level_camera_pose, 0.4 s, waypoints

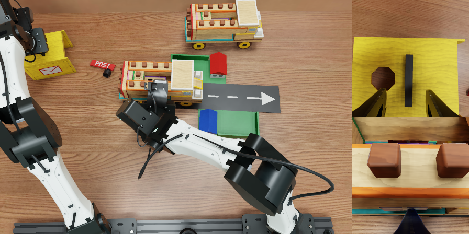R -46 813 345, 3 64 76, 100 0 -4, 0. L -416 767 510, -12 85 51, 97 0 23, 39. Camera 908, 1 94 34, 100 -1 0
R489703336503564576600500496000 L396692377488585551597500523039

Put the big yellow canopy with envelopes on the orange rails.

L397698379489586550598499522039
